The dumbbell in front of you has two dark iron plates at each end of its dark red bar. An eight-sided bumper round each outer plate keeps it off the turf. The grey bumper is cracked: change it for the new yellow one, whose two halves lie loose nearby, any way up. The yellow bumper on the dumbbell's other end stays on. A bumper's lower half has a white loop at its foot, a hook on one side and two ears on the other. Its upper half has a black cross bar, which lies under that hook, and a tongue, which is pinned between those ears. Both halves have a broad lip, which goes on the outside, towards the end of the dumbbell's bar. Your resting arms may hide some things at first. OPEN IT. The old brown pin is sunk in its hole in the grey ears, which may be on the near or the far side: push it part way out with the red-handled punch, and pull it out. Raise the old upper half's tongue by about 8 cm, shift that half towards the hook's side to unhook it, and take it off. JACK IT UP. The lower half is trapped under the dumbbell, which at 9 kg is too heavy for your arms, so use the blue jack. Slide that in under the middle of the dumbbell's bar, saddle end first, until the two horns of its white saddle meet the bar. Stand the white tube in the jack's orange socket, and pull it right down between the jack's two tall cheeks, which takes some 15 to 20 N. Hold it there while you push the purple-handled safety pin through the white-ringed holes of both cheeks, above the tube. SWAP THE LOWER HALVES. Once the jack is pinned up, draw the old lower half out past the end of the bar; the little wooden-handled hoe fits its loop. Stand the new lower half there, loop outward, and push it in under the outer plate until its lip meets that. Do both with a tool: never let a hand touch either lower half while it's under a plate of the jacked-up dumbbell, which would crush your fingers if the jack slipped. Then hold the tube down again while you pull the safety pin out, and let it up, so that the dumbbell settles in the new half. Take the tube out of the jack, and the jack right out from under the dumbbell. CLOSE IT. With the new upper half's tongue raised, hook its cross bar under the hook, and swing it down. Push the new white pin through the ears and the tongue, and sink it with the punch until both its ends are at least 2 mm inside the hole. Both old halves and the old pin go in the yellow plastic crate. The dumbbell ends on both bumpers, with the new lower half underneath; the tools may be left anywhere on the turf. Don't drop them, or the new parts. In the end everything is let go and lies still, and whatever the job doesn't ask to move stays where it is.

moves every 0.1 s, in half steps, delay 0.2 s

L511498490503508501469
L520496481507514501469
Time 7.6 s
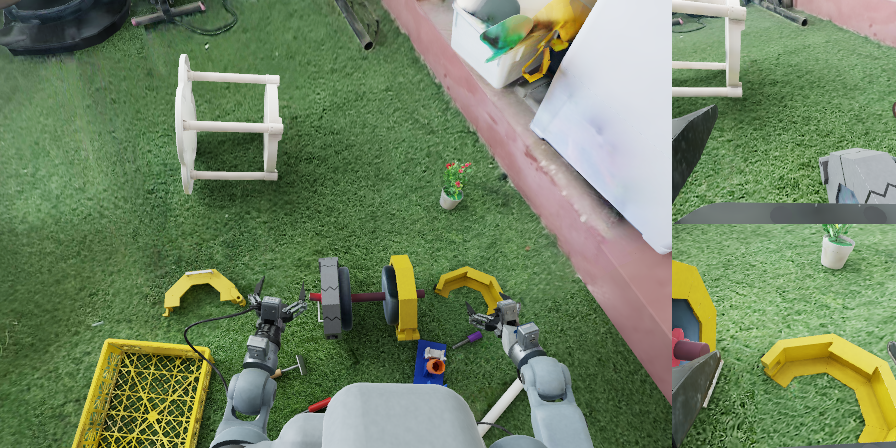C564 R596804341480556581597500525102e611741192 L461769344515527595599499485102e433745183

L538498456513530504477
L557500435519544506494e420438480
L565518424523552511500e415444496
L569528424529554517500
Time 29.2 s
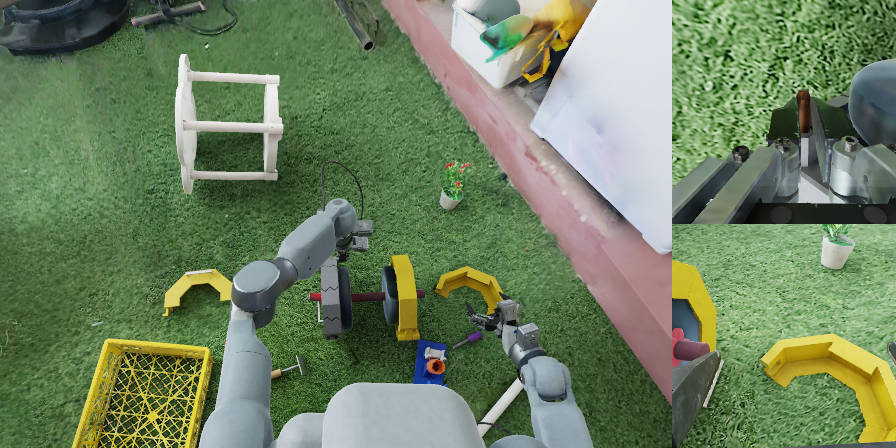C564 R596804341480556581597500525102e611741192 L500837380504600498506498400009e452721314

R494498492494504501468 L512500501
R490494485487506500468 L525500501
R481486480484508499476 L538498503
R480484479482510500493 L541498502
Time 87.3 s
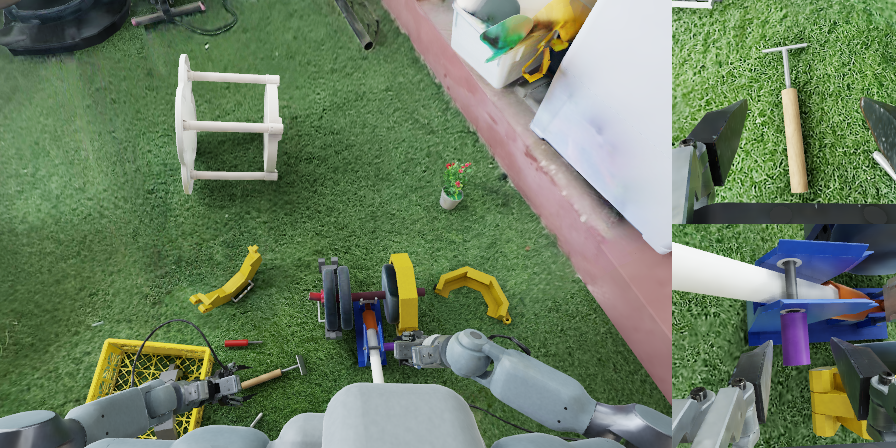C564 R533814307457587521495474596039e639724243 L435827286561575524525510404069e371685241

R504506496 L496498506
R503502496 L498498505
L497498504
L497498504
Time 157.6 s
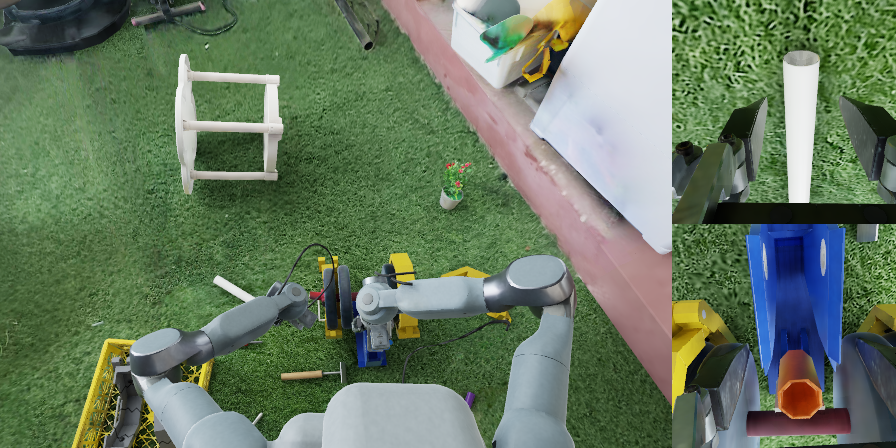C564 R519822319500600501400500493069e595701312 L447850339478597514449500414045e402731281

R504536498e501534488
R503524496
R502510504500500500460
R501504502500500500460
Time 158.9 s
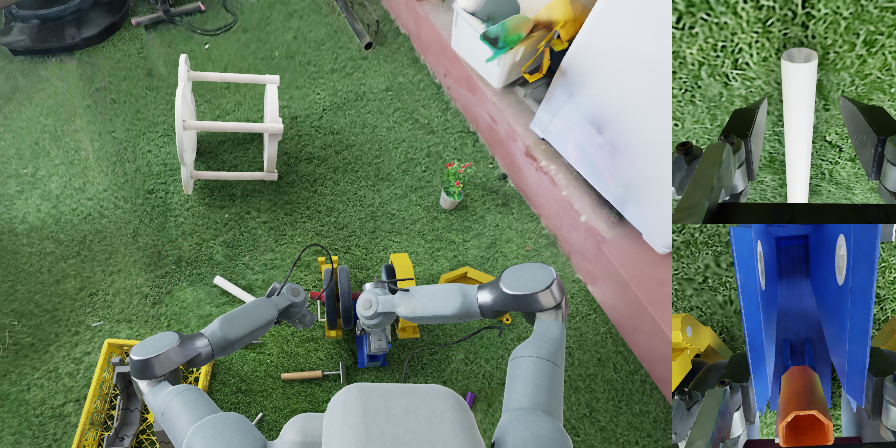C564 R519830318501600501400501493048e594707311 L447850339478597514449500414045e402733280

R507494416
R507494402
R508492397497500499490e519530479
R508490397e514532479
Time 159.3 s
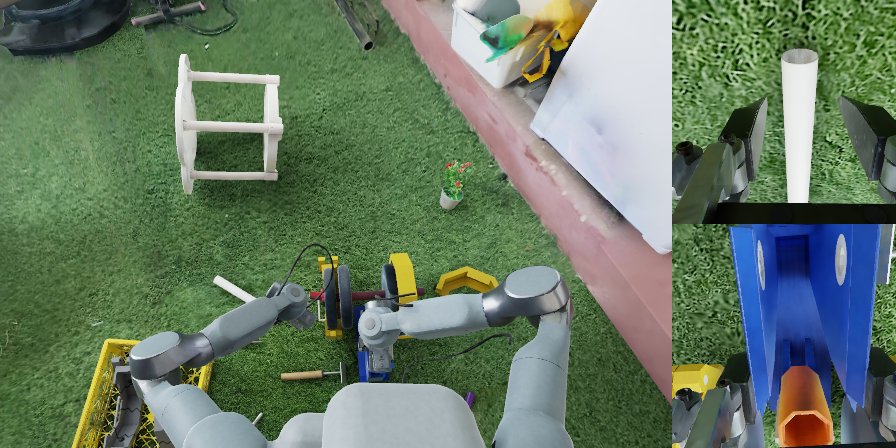C564 R520829305501600501400501494048e597709309 L447850339478597514449500414045e402733280

R528470401488510486490
R550450405482518473490
R579444431485532470490
R596446451491542473490e535458498
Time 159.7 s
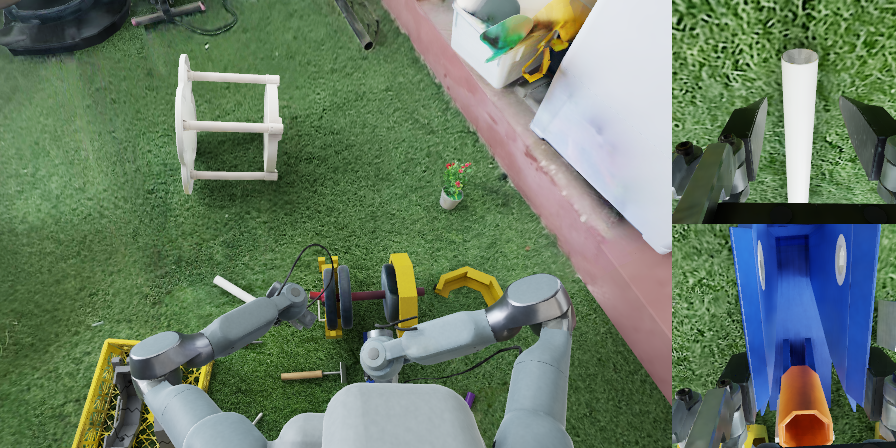C564 R524826287506600497400506497048e599713307 L447850339478597514449500414045e402733280

R620462493499550480490e579436480
R626478528508552489490
R623498561515556499490
R613510568517556507490
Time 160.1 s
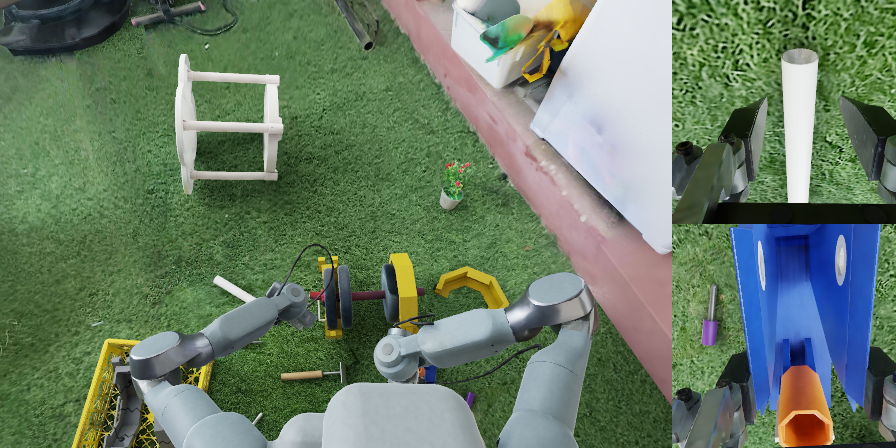C564 R543817276522596485406525524048e606706305 L447850339478597514449500414045e402733280

R593520585522558513490
R578526593526560516490
R545528576523550515490
R525530550517540512490
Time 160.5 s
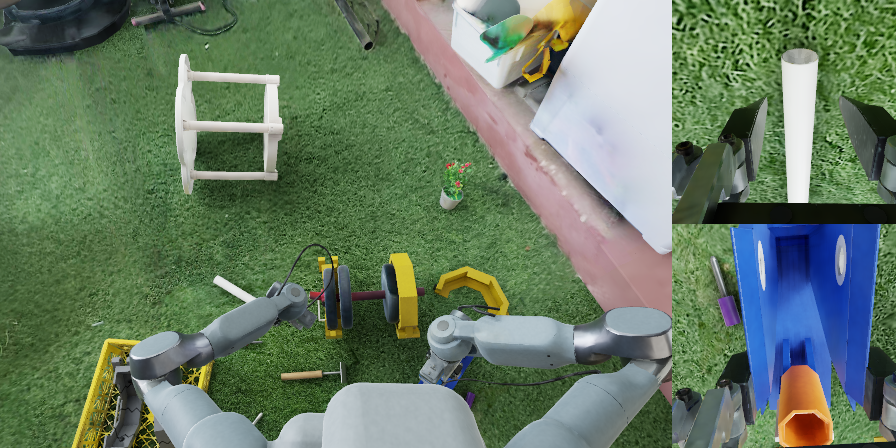C564 R567819293510599492427512567048e633697284 L447850339478597514449500414045e402733280

R505534522508522507490
R506536508504508503490
R501528502
R498520501
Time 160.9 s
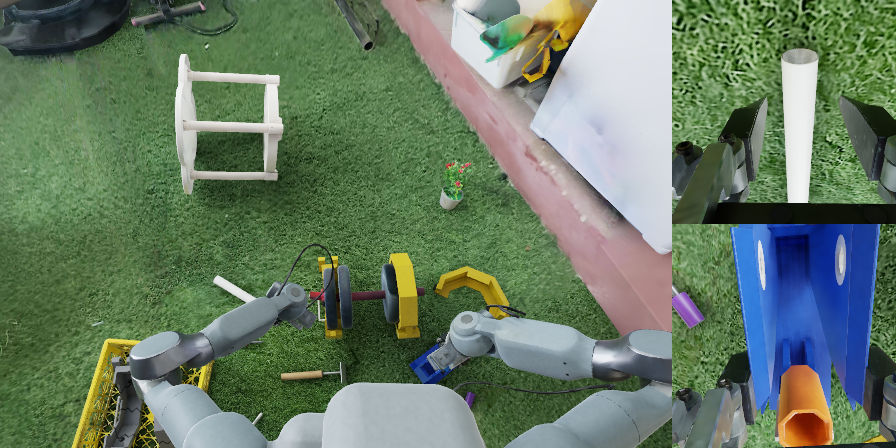C564 R572826302502600502444500583048e639698274 L447850339478597514449500414045e402733280

R499510503500500500530e499514494
R500502500500500500530e502512490
R503500501500500500526
R505500497497500499509
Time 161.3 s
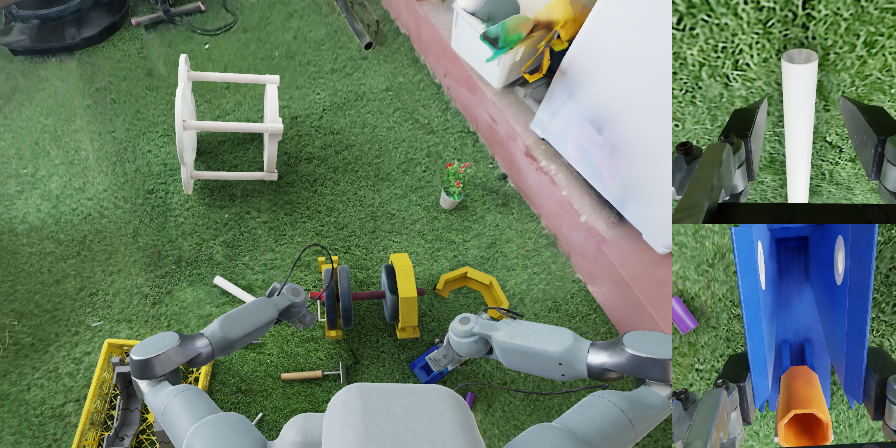C564 R571829302501600502444499583059e638701274 L447850339478597514449500414045e402733280

R504500498
hold
hold
hold
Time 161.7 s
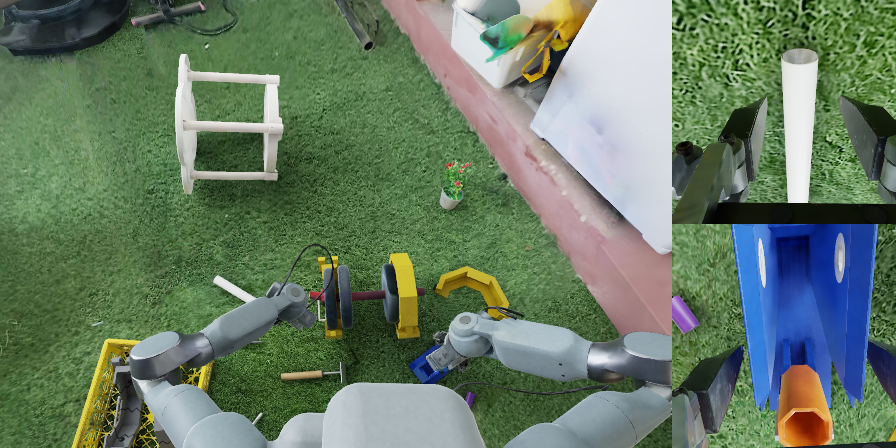C564 R572829302501600501444500583076e638701273 L447850339478597514449500414045e402733280

R500486500
R500470500
R499440503
R501418502
R512426519503512505493
R523442533502524513493e530476440
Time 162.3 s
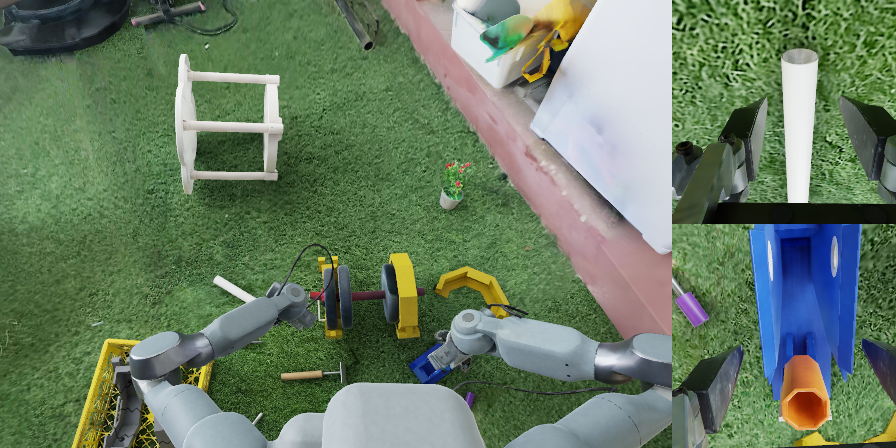C564 R572821302502600500444501583076e640698271 L447850339478597514449500414045e402733280

R552464559501542520495e531480424
R572478576501556524500
R589494587503564523500
R591502586503566523500
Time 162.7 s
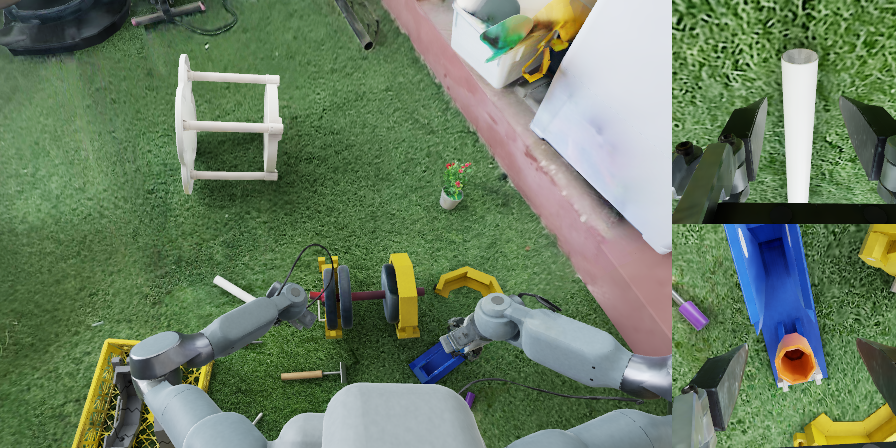C564 R577810310490599501464496593070e646692260 L447850339478597514449500414045e402733280

R592510584504568521500
R593516581505568518500
R590522575504568516500
R590526575505568513500
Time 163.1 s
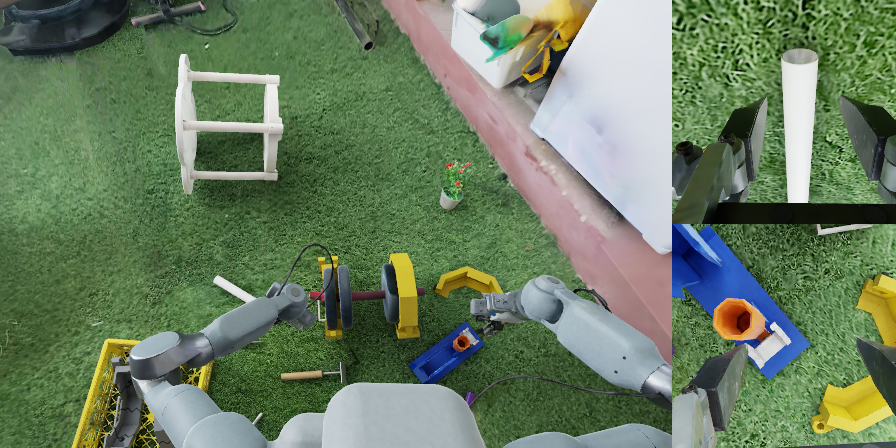C564 R592810327474596512512491599070e648690252 L447850339478597514449500414045e402733280

R588526572505566511500
R583526570505566511500
R569522557505556509500e496528497
R558520547505546506500e496528497
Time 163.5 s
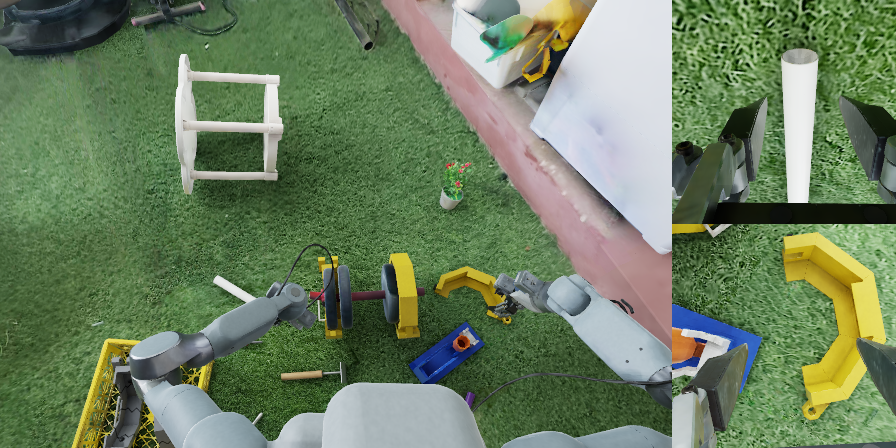C564 R608814344473592529558492581070e648693251 L447850339478597514449500414045e402733280

R538514530504530504500
R526510516501518502500
R513504507500510500500
R504504500
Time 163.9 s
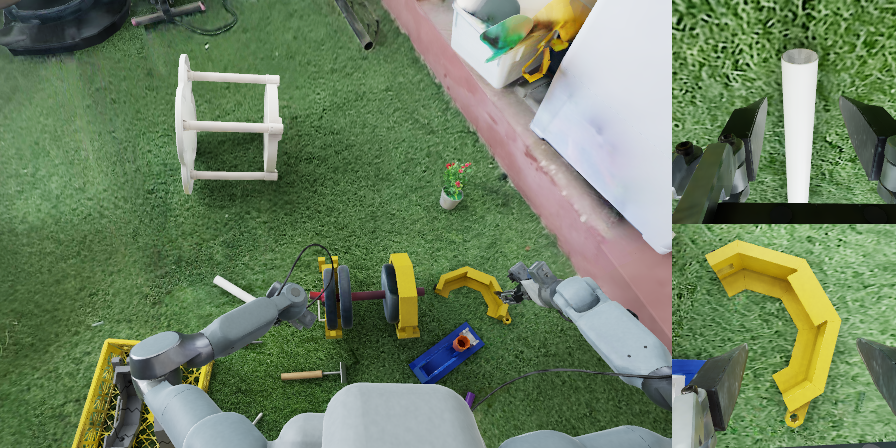C564 R618817353478589539579493561070e647697251 L447850339478597514449500414045e402733280

R501504497
R501502497
hold
hold
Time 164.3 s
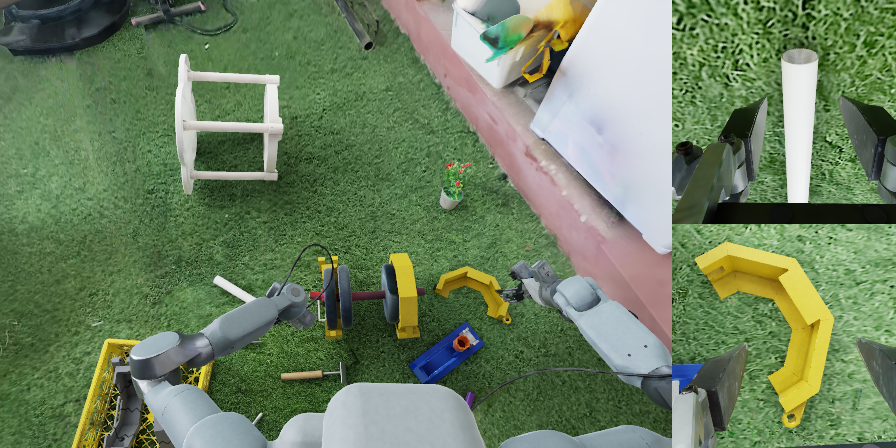C564 R619817353479589540581493558070e647697251 L447850339478597514449500414045e402733280

R506518499498504501468
R512534501499510503468
R526574507501522506477
R540604509502532508493
R545616504499532507500
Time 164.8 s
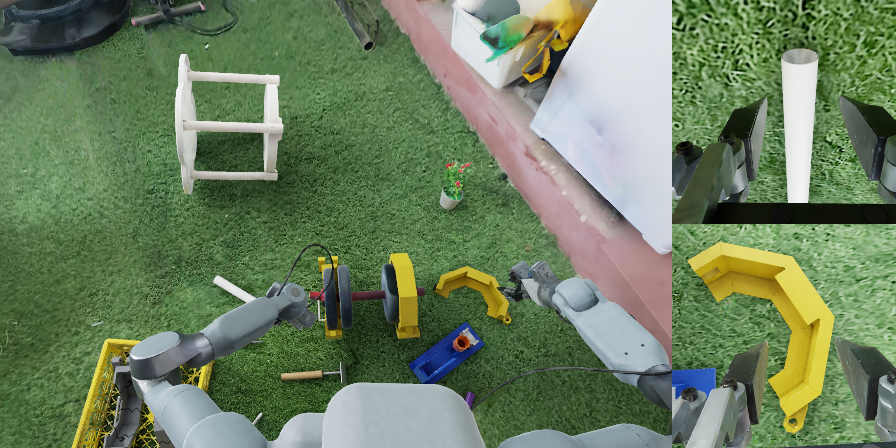C564 R620822355479589541584495554042e646700253 L447850339478597514449500414045e402733280

R546606506498528505500
R531580513499518503500
R519560515500510500500e471554517
R505548520e471548517
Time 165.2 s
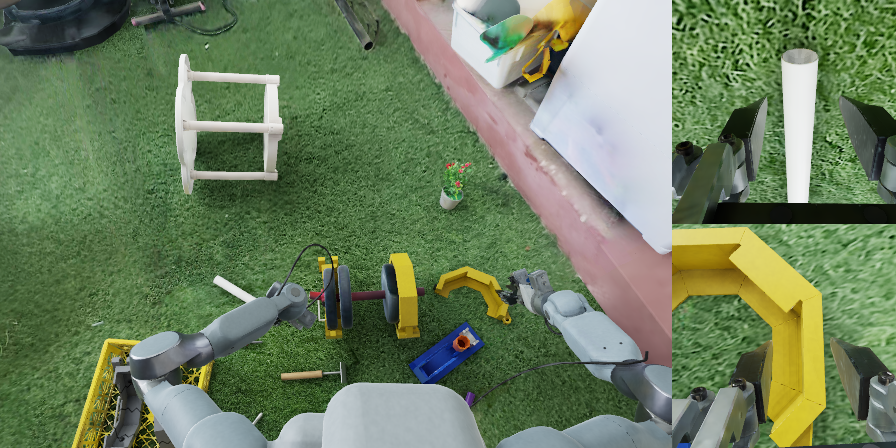C564 R625842357483587545593500536039e641712259 L447850339478597514449500414045e402733280

R498548519
R499546521
R503546519
R505536513
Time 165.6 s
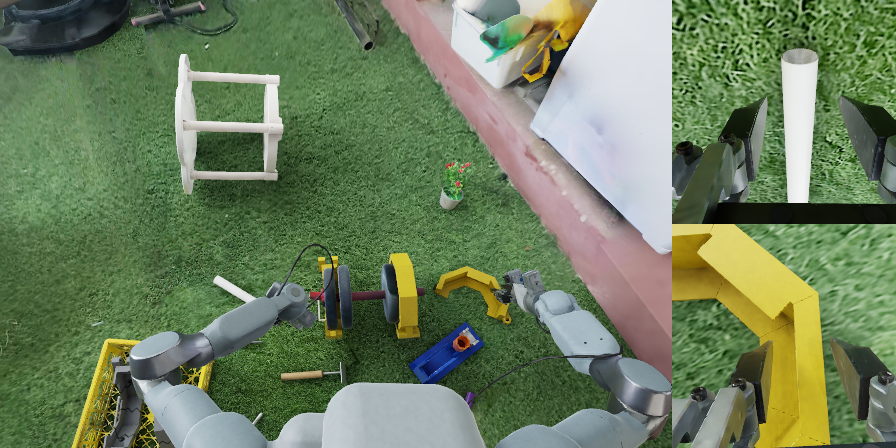C564 R625852361483587546594501533039e634722263 L447850339478597514449500414045e402733280

R506524508
R508510503499500498461
R506504499499500498461
R504500500499500498473
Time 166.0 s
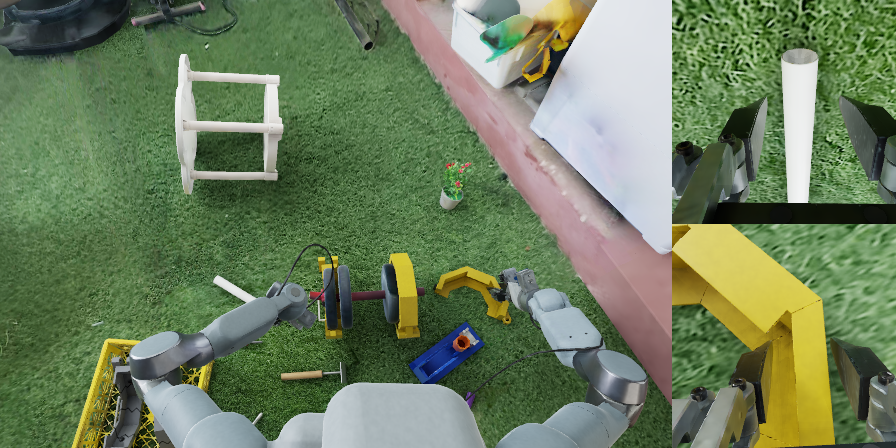C564 R625858364484587546595500533033e629727268 L447850339478597514449500414045e402733280

R502500499500498500483
R502500499500498500483
R502500499500500500483
hold
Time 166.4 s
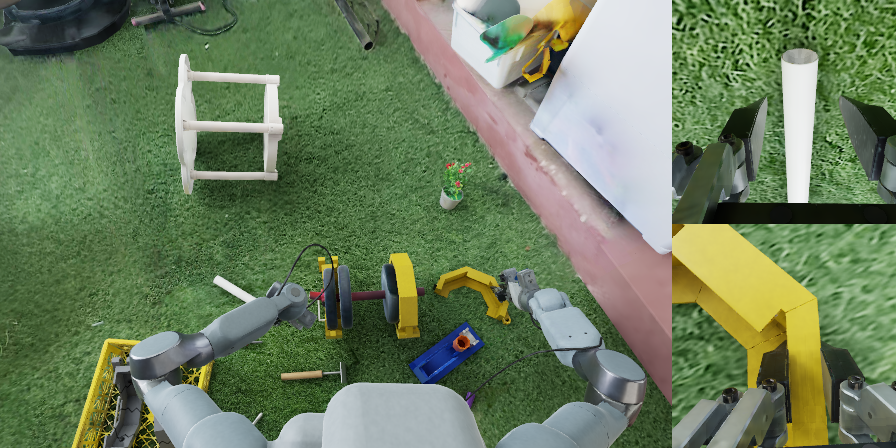C564 R625858364484587546594500533017e629727268 L447850339478597514449500414045e402733280

hold
R500484500 L507488492499506494535
R500468500 L514474484497512486535
R492428497496486502490 L532444470497524472525
